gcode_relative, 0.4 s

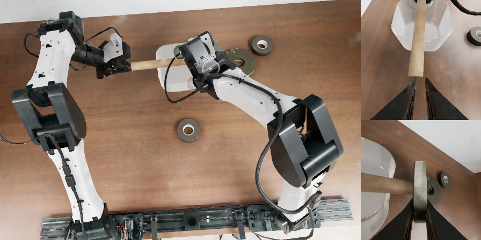R 474 -104 107, 67 -34 -67, 7 -86 50, 17. L 482 182 90, 5 -70 -72, -100 -8 1, 15. Camera 60 30 791, 31 -1 -95, -7 -100 -1

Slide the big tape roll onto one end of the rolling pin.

T1 G91 G1 X-0.4 Y1.1 Z-0.8 A4.3 B0.1 C0.2 S0.0
T2 G91 G1 X0.0 Y0.4 Z0.0 A0.0 B0.0 C0.0 S13.7
